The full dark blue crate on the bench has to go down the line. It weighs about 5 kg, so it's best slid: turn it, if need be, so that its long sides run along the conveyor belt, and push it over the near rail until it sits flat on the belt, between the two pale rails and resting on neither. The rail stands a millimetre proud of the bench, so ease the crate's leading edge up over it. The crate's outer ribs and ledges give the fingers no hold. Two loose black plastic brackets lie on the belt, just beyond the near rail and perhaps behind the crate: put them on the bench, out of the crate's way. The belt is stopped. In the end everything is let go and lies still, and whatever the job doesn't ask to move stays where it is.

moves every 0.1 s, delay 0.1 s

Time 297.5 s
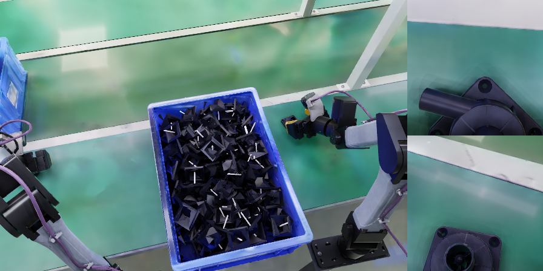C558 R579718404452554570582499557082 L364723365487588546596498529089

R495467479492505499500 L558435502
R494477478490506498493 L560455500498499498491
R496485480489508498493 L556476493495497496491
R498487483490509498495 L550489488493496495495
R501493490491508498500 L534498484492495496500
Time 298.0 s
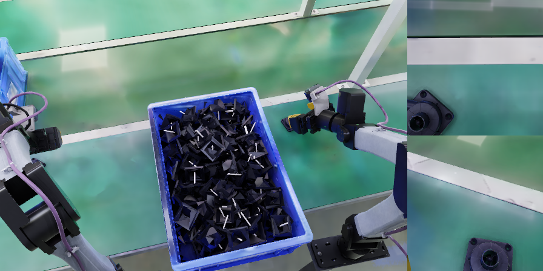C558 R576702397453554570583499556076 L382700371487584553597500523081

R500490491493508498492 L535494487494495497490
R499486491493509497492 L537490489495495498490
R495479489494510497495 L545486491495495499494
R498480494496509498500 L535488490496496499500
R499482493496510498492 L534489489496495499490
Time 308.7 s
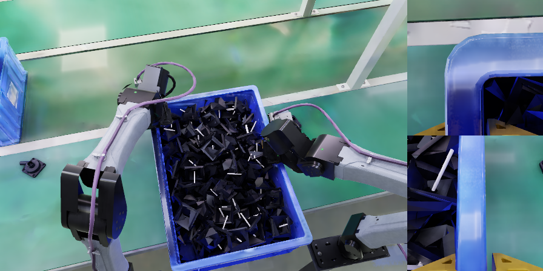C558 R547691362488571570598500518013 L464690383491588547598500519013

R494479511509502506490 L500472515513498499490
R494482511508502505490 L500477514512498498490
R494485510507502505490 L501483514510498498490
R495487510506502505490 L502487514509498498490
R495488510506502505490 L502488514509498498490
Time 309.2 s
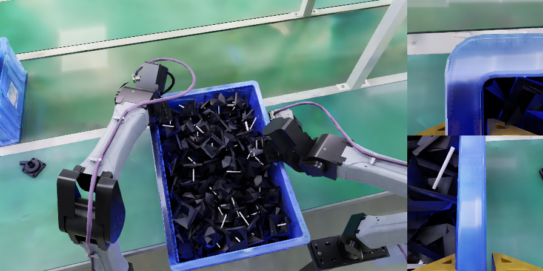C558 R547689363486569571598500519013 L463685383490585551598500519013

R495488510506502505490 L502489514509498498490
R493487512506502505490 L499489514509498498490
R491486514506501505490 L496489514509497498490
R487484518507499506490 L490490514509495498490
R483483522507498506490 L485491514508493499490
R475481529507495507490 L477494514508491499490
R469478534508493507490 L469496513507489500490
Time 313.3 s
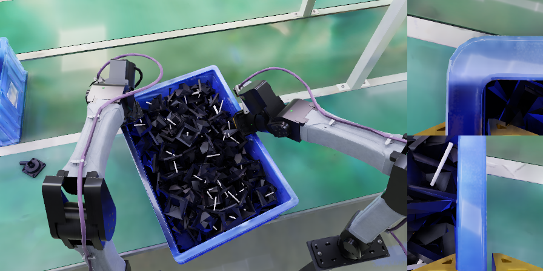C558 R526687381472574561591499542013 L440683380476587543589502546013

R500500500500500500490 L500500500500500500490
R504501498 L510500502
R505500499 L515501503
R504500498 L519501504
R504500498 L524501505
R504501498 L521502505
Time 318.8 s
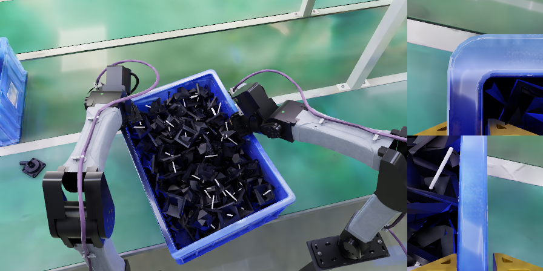C558 R526691382476574563591494542014 L440690382480587545590498543013

R490483505507497503490 L506504501500500496490
R490482505507496503490 L506503501500500496490
R490482505507496503490 L506503500500500496490
R488469513512498506490 L505496505503499497490
R487456521517500509490 L504489510507499497490
R487456521517500509490 L504489510507499497490
R485443528521501512490 L502483514510498497490
R483429536525503515490 L500476518513498497490
R483429535525503515490 L500476518513498497490
R483430535525502515490 L500477518513498497490
R484430534525503515490 L501476518513498497490
R484430534525503515490 L501476518513498497490
R484430534525503515490 L501476518513498497490
R484430534525503515490 L501476518513498497490
R484430534525503515490 L501476518513498497490
R484431533524503515490 L501476518513498497490
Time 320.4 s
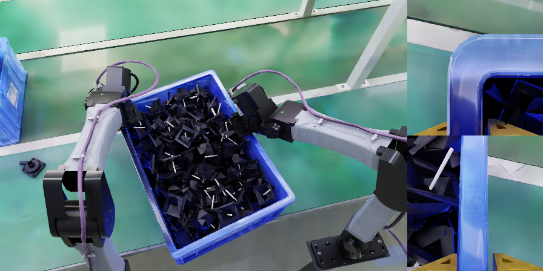C558 R526691383476574563591493542014 L440691383480587545590498543013

R484433533523503515490 L502476517513498498490
R485435532522504517490 L502476517512499498490
R481440530521503518490 L499477513511498499490
R477445529519502519490 L494478509509497501490
R471447528518500520490 L489478504508495501490
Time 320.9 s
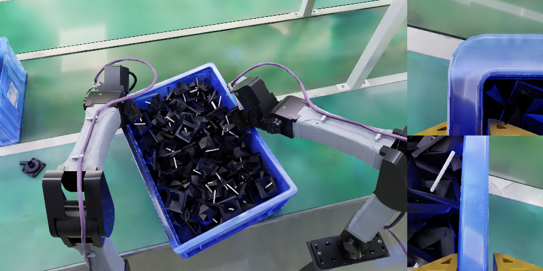C558 R526685386478571567589487544015 L440690385483585549589492545013

R466448529517498521490 L485478501507494502490
R462449529517496521490 L481479498507493503490
R458450529516495522490 L478479495507491503490
R454450528516493523490 L475479491507490504490
R450448528516491523490 L473478488507489505490
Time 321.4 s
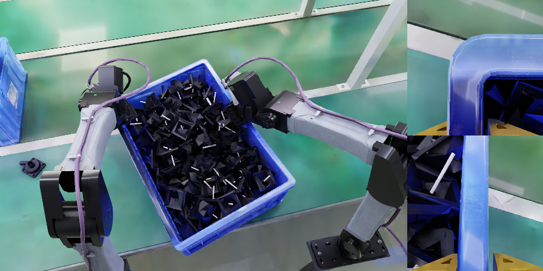C558 R522684389476570567587484547015 L436691384482586548587490549013

R449446527516490524490 L472476486507488505490
R455446524516492524490 L478475488507490505490
R454445523515492525490 L478474488507490506490
R452445522515491525490 L477474486507490506490
R455445520515492525490 L480474488506491506490
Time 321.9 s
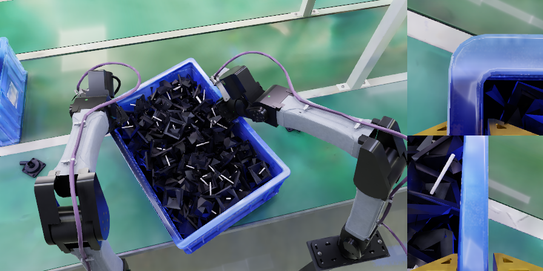C558 R515684393471570565582483554015 L430691381479586547582490556013

R453444519515491526490 L478474486506490506490
R451445518514490526490 L477474484506490506490
R453444517514491526490 L479474485506490506490
R450445516514489526490 L477474483506489506490
R449444515514489525490 L477474482505489507490
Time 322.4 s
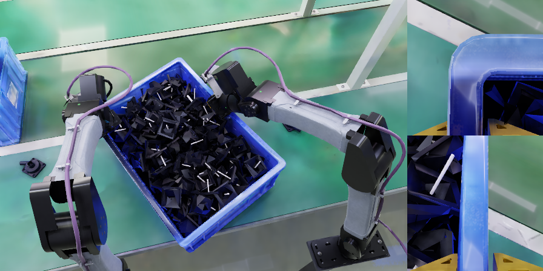C558 R509684396466570563578484560015 L425691377476586545578489562013

R452444514514490525490 L480475484505490506490
R449444513513489525490 L477475482505489506490
R447444511513488525490 L477475480505489507490
R451444510513489525490 L480474482505490507490
R449444508513488526490 L479474480505489507490
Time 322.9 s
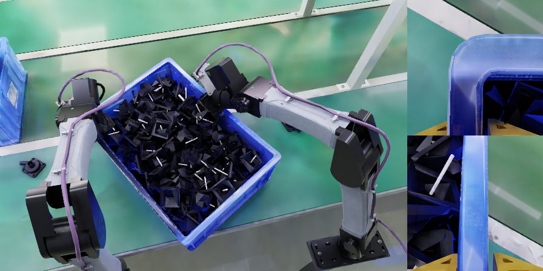C558 R502684398462570561574483566015 L420692373472586543573489568013

R447445507512487526490 L478475479505489507490
R450445507512488525490 L480475481505490507490
R447445506512487525490 L479476479504489507490
R446445504511486525490 L478476478504489507490
R450445503511487525490 L481477481504490507490
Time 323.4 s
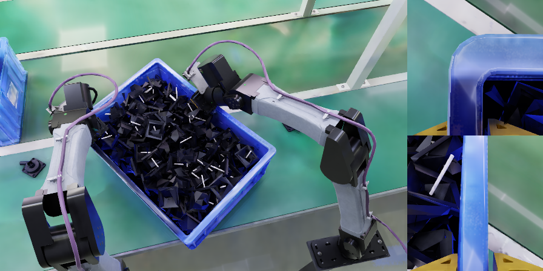C558 R496684399457569558569484571015 L416691369469586541568490573013

R447445502511486525490 L480476478504489507490
R445445500511485525490 L479476476504489507490
R449446500510486525490 L482476479504490507490
R447446498510485525490 L481476477504489507490
R447446497510485525490 L481476477504489507490
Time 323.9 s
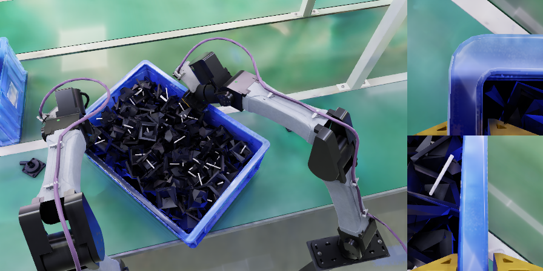C558 R489684400453569555564484575015 L411692364466586539562490578013

R450446497509486525490 L483477480504490507490
R449447496509485525490 L483477479503490507490
R451447495509486525490 L484477480503490507490
R450446494509485525490 L484477480503490507490
R454458493506487523490 L488481479502491506490
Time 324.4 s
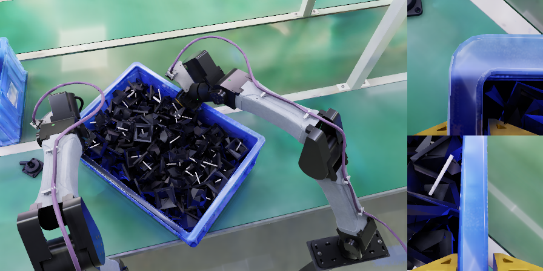C558 R484685401450569552559484579015 L408692360464586536558490581013

R458471491503488520490 L491486479500492505490
R464485490500489517490 L496492480498493504490
R468499489497491513490 L500498480496494503490
R470504488496491512490 L501499480495495503490
R474514486494492510490 L503502479494495503490
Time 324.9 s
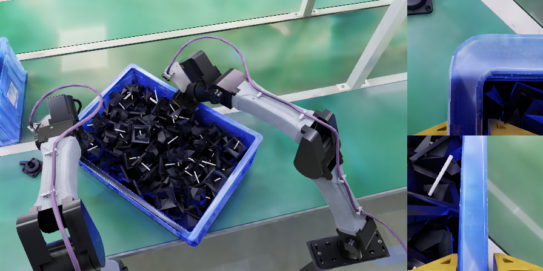C558 R482686401449570550557484580015 L407692358463586535555491583013

R477521484492493508490 L505505479493496502490
R479528483490493506490 L507507478492497501490
R481534483489494505490 L508510477491497501490
R481534482489494505490 L508510477491497501490
R482538481488494504490 L509511476490497500490
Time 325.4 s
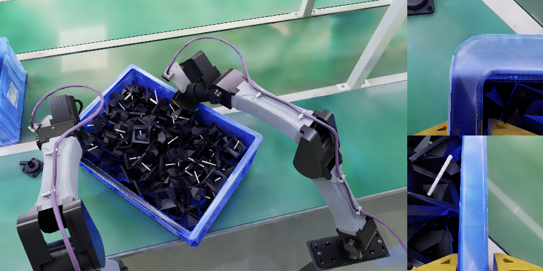C558 R482686401449570550557484580015 L407692358461586534555491583013

R483541480488494503490 L510513475489498499490
R484544480487494503490 L510514475489498499490
R485546479486494502490 L511515474488498498490
R486549478486494501490 L511516474488498498490
R487552478485494501490 L512517473488498498490
R487554477485495500490 L513518473487498498490
R487554477485494500490 L513518473487498498490
R487554477485494500490 L512518473487498497490
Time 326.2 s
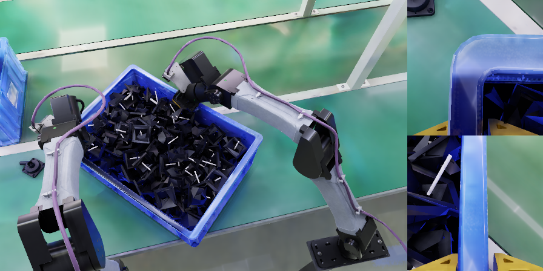C558 R482687402449570550558484580015 L407692358460585534554492583013

R487553477485494500490 L512518473487498497490
R487553477485494500490 L512518472487499497490
R487553477485494500490 L512518472487499497490
R487553476485494500490 L512518472487499497490
R487553476485494500490 L512518472487498497490
R487552476485494500490 L512518472487499497490
R487552476485494500490 L512518472487499497490
R494563477480497501490 L509518471484500500490
R501573477475500501490 L505517469482502502490
R500573477475500501490 L505517469482502502490
R499568475476500500490 L504517469482501502490
R505572474473503500490 L499517466480502504490
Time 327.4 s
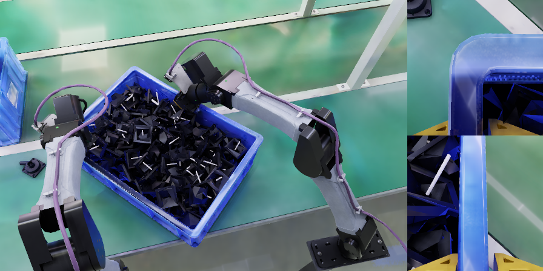C558 R482690403449571549558487580015 L408692359459584535556493583014

R505571474473503500490 L499517466480501504490
R504570474474503500490 L499517466480501504490
R503567473475502499490 L498517465480501503490
R510574473471506499490 L494517463477502506490
R510574473471505499490 L494517464477502506490
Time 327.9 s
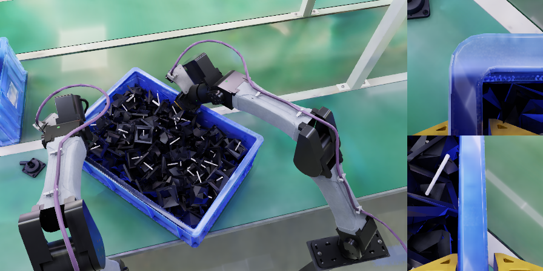C558 R483691403448571548559489580015 L409692359459584535557493582014

R510573473471505499490 L495517464478502506490
R509570472472504498490 L494517463478501505490
R508570472472504498490 L494517463478501505490
R508570472472504498490 L494517463478501505490
R508570472472504498490 L494517463478501505490
R508570471473504498490 L494517463478501505490
R507569470473503498490 L495517463478501505490
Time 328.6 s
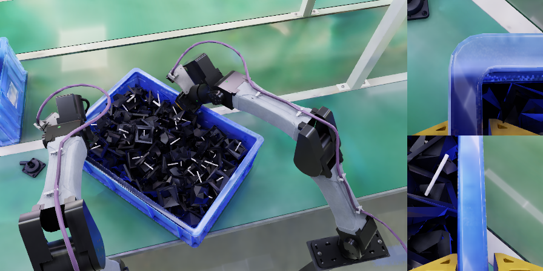C558 R483692403448571547560491579015 L409692360459584535558494581014

R507568471474503498490 L495517463478501505490
R507568471474502497490 L496517464478501505490
R507568470474502497490 L496517464479501504490
R507568470474502497490 L496517464479501504490
R507568470474502497490 L496517464479501504490
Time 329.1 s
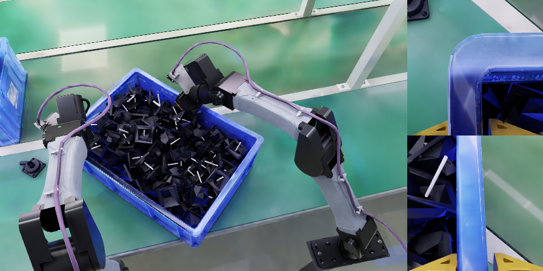C558 R483692403448571547561492579015 L409692360459584535558495581014

R500500500500500500490 L500500500500500500490
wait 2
R500502500
R500502500499500500540 L500501499499500500540
R500502499499500500540 L500501499499500500540
R501508496496500501534 L500502496498500500535
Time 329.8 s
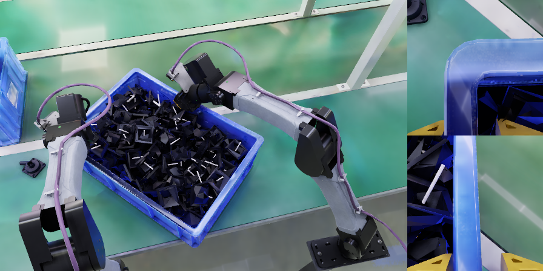C558 R482686406446565554562487577038 L408691362458582538558492581037

R508544480483498494506 L503507488492501499507
R510566475477497490500 L503509485491502499500
R510569475477496489500 L503509485491502499500
R509563476478496489500 L503509485491502499500
R508550478481496491500 L503509486491502499500
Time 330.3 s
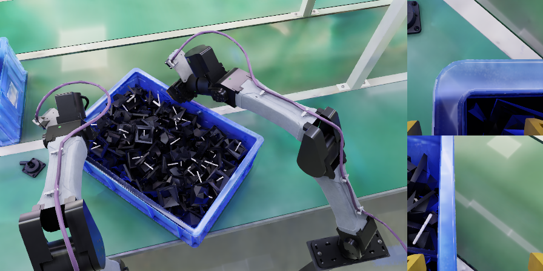C558 R481681408445559559564485575057 L408690363457581540558490581057

R508527481482501497500 L505495485490507502500
R510511483481507501500 L507480486489512504500
R521491483485507501500 L514458483493515505500
R530469483490506500500 L520442479497516504500
R539458483496504501500 L527448473499517503500
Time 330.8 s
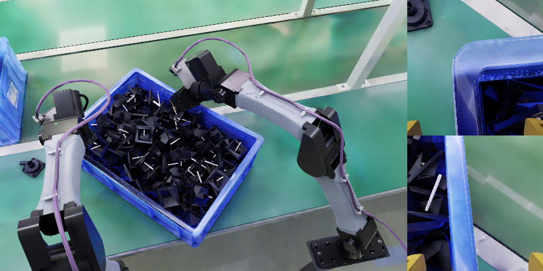C558 R484688404448569550568498574057 L410684358458583537565499576057

R545449482500504502500 L533463472498519502500
R544452481501503503500 L532480474496518501500
R543464484502503503500 L533491477495518500500
R544479485501503502500 L534495478496519500500
R541487487501503501500 L533498479497518500500
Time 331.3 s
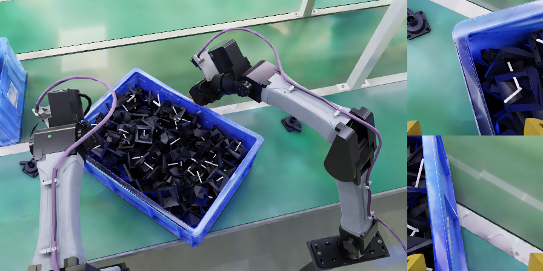C558 R500677399450569552573501569057 L420668349463580548579499562057

R540486490503503503500 L534503478498519501500
R539483490505503504500 L535507479497519501500
R538483490506503505500 L534509481497518500500
R537483491507503505500 L535509482497518500500
R537486492507503505500 L535510482498518500500
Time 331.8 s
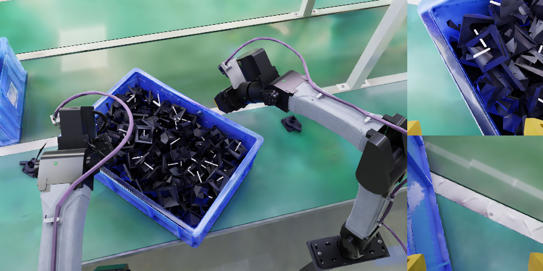C558 R518679395455571555578501563057 L432664341473578557590500543057

R535489493507502505500 L534511483498517500500
R535491493507502504500 L535512483498517500500
R535492493507502504500 L536512484498518500500
R533492492507502503500 L535513485498517501500
R534493492508502503500 L535513484498516501500
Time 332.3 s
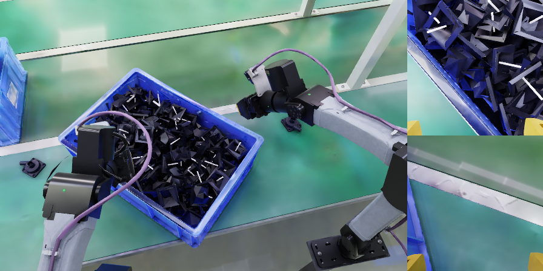C558 R535683392458568560583503556057 L446665334487576564598499521057

R535494492508501503500 L535514484499516501500
R533496493508501502500 L531514485499513501500
R533497493508501502500 L529514486499511501500
R533498492508501502500 L530513487500511501500
R532498492508500501500 L528513488500509501500
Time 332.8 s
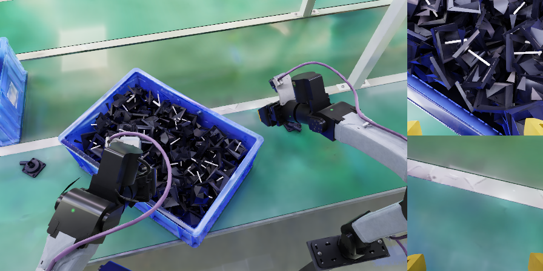C558 R550687390461565565587503549057 L461667327504575566600499495057

R532498493508501501500 L529513488501509501500
R532498493509500501500 L530512489502509501500
R530500492508500501500 L529512491502508501500
R532500492508500501500 L531510493503508500500
R531500492509500501500 L533509495504508499500
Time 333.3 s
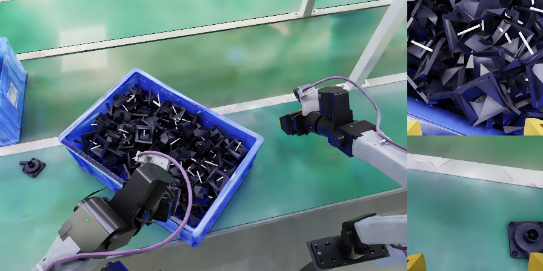C558 R566693386466562570591504541057 L475670320517575564596501473057

R530500493509500500500 L534508496504508498500
R530501492509500500500 L537508497504509497500
R528500493509500499500 L538508498505509497500
R527500493508500499500 L538509498504509497500
R515496496508497499500 L529507501504505497500
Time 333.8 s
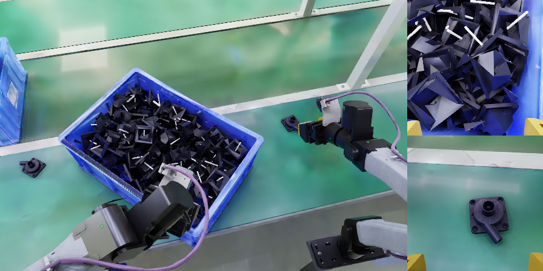C558 R582698383471559576594504532057 L487673314530573561590501456057

R511495497507497499500 L525505503504503497500
R509495497507496498500 L523504503504503497500
R511496496507497498500 L523505501503503497500
R510496496506497498500 L521505501503503498500
R504494497506496498500 L517505503503501498500
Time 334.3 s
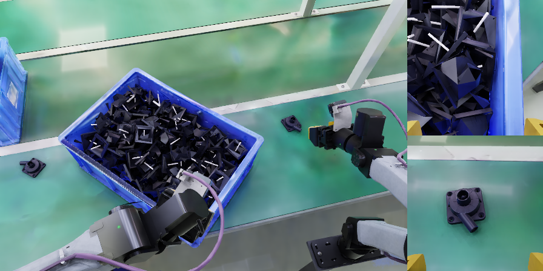C558 R589701382474556579596504529057 L495675312536572559585501448057

R502493498506496498500 L515505503503501498500
R502493498505496498500 L514505504503501498500
R504494497505497498500 L515505503502501499500
R504494497505497498500 L515506502502502499500
R503495497505497497500 L515506502502502499500
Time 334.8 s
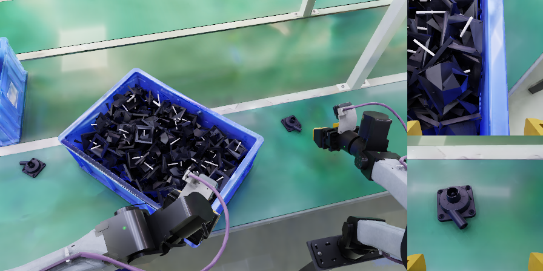C558 R593702381474554580596505528057 L498675312538572558583500445057

R502495497504496497500 L514505502502502499500
R500493498504496497500 L512505502
R498493498504496498500 L511505502
R497493498504496498500 L509505502
R497493498504496498500 L508504502
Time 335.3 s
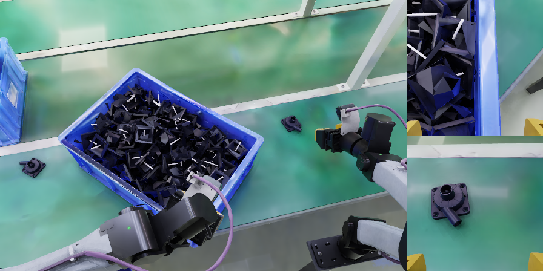C558 R594702381475554580596504527057 L500676311540571558583500444057

R497493499504496497500 L508504503
R497493499504496497500 L508504502
R497494499503497498500 L507504502
R498497499502498499500 L504503502
L501500503
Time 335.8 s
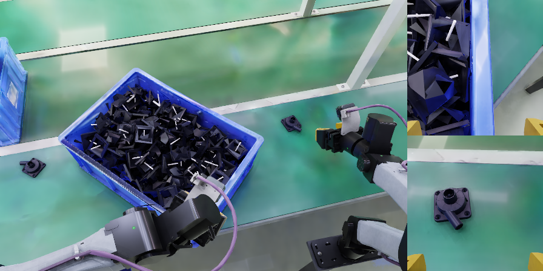C558 R594700380474552582596502530057 L502677311540571558582500443057

L500499502
hold
hold
hold
hold
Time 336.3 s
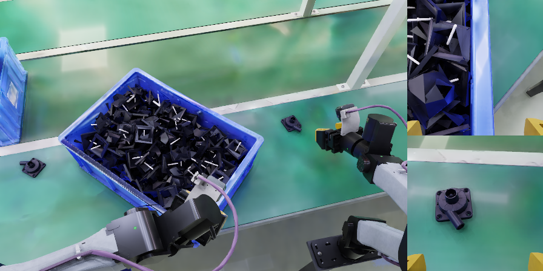C558 R594700380473551582595501531057 L502676312540570559582500443057

L503509501
L506518503501500501500
L508527504
L510527504
L510518504
L510512504502500496500
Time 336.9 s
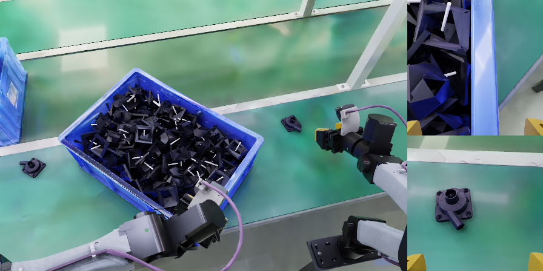C558 R594700380473551582595501531057 L503685313538572559582503443057

L509509504502500496500
L507509503501500497500
L506507502
L505506502
L504507502
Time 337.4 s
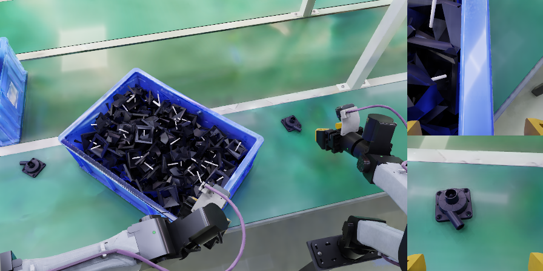C558 R594700380473551582595501531057 L505691314539570559583502444057

L503508502
L502507502
L502505502
L501505501
L500505500
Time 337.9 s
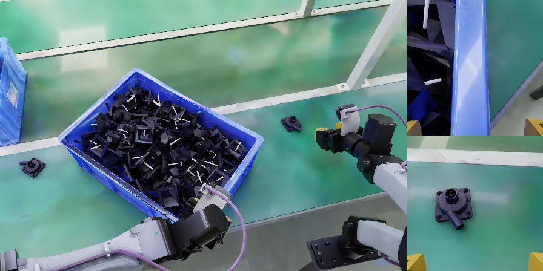C558 R594700380473551582595501531057 L506693314540569560582501443057

L499506499499500501460
L498506499499500501460
L499506498498500501461
L500505497497501500481
L501505496497501500485
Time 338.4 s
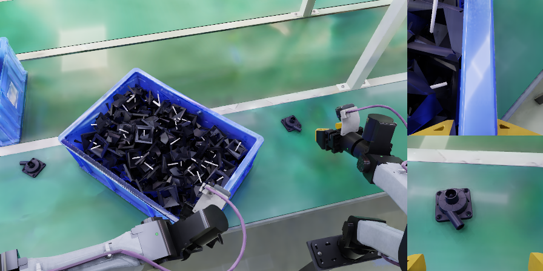C558 R594700380473551582595501531057 L506693315539568563583503445016

L501505495496502500485
L502506495496502500485
L501505495496502500490
L502505495496502500490
L502505495497502500490
L502505495497502500490
L502505495496502500490
L501505495496502500490
L502505495496502500490
L502505495497502500490
L505487502501500494490
L508469509506498487490
L511457512508497483490
L515445514510497478490
L515443514510497477490
L515442514510497477490
L515442514509497477490
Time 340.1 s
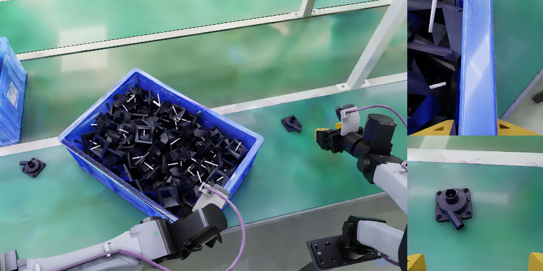C558 R594700380473551582595501531057 L506693315540568561583502444016

L515442513509497476490
L514444513508497477490
L514447512507496477490
L513450512507496478490
L513453512506495479490
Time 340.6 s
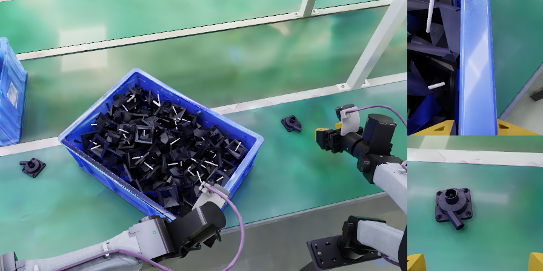C558 R594700380473551582595501531057 L506693315541569560582501443016

L513455512506495480490
L513458512505495481490
L514461512504495482490
L515463513504494483490
L516464514504494483490
L517465515504493484490
L518466516503493484490
L519467517503493484490
L518469517503493485490
L518471517503493485490
L518471517503493485490
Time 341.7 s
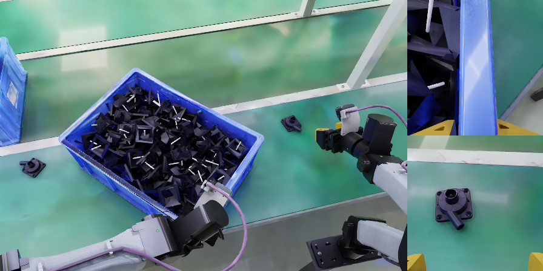C558 R594700380473551582595501530057 L507693316540569560582501443016

L517471517503493485490
L516471516503493485490
L515470515504493485490
L515471515504493485490
L515471515504493485490
